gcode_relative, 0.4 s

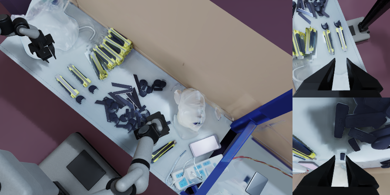R 522 -187 20, 34 -16 -93, 39 92 -1, 29. L 371 351 130, -13 -48 -87, -97 26 0, 30. Camera 318 -282 1368, 17 17 -97, 71 -71 0

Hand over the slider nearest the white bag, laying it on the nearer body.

T1 G91 G1 X0.3 Y0.4 Z-6.7 A0.0 B0.0 C0.0 S29.1
T2 G91 G1 X0.0 Y0.0 Z0.0 A0.0 B0.0 C0.0 S29.1
